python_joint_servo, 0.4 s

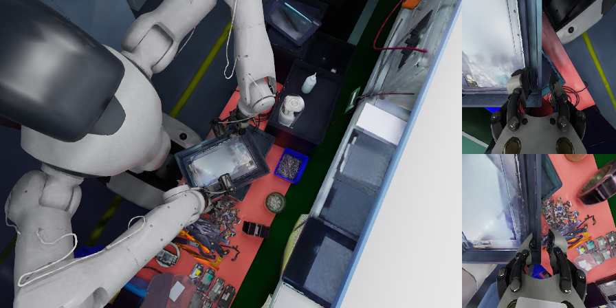R joints 45 -72 -51 -121 38 19 23, 338 -42 197, 19 26 -95, 80 -60 0, 26. L joints 126 46 -104 -118 64 -40 16, 268 226 196, -22 -31 -92, -80 60 -1, 35. Camera 417 -51 1098, -11 21 -97, 88 47 0
right.servo_j([0.785, -1.262, -0.887, -2.104, 0.663, 0.325, 0.406])
right.gripper.move(0.026)
left.servo_j([2.200, 0.802, -1.822, -2.055, 1.116, -0.699, 0.287])
left.gripper.move(0.035)

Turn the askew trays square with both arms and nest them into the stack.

right.servo_j([0.774, -1.270, -0.890, -2.099, 0.664, 0.328, 0.403])
right.gripper.move(0.008)
left.servo_j([2.201, 0.830, -1.803, -2.053, 1.109, -0.680, 0.294])
left.gripper.move(0.015)
